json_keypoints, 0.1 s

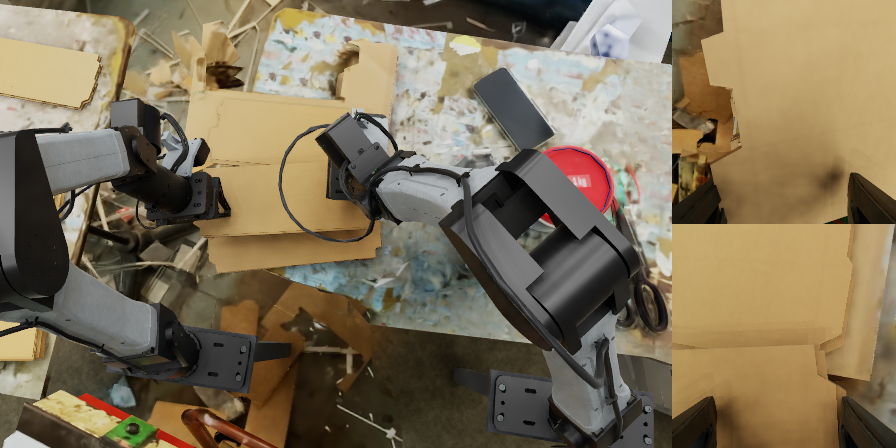R 319 62 81, 35 25 -90, 14 -97 -22, 60. L 224 294 95, 0 -24 -97, 17 -96 24, 61. Camera 51 -1 868, 22 10 -97, 14 -99 -7
{"right": {"points": [276.6, 31.9, 189.6, 313.5, 100.8, 90.2, 324.4, 23.2, 72.8]}, "left": {"points": [224.4, 322.6, 211.7, 231.2, 254.9, 104.9, 217.6, 332.3, 85.6]}}

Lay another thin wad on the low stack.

{"right": {"points": [252.4, 43.5, 211.7, 292.3, 127.9, 126.4, 308.5, 54.4, 98.9]}, "left": {"points": [203.1, 311.2, 206.7, 216.7, 238.5, 104.1, 204.0, 313.7, 80.3]}}
